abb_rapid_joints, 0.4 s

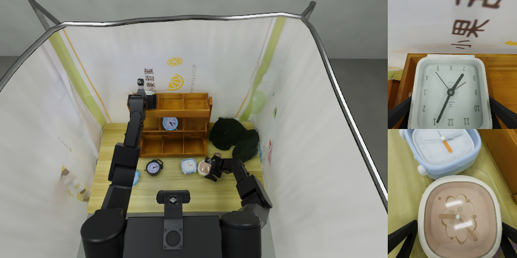R joints -28 23 35 -49 1 55 9, 440 -171 21, 20 57 -80, 95 -32 0, 99. L joints 52 -5 -15 75 10 13 -83, 651 170 415, 66 -1 -75, -1 -100 1, 83. Camera -85 -39 1355, 52 -3 -85, -2 -100 3
T_ROB_R: MoveAbsJ [-27.9,23.2,34.7,-48.8,0.6,54.9,9.3], vmax, fine, tool0;
T_ROB_R: g_MoveTo 99.0;
T_ROB_L: MoveAbsJ [51.5,-5.0,-15.4,74.7,9.8,13.3,-83.0], vmax, fine, tool0;
T_ROB_L: g_MoveTo 83.1;

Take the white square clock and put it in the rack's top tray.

T_ROB_R: MoveAbsJ [-29.2,21.8,35.3,-48.1,1.2,54.7,9.0], vmax, fine, tool0;
T_ROB_R: g_MoveTo 100.0;
T_ROB_L: MoveAbsJ [50.6,-5.8,-15.8,74.4,10.1,13.2,-82.9], vmax, fine, tool0;
T_ROB_L: g_MoveTo 42.1;
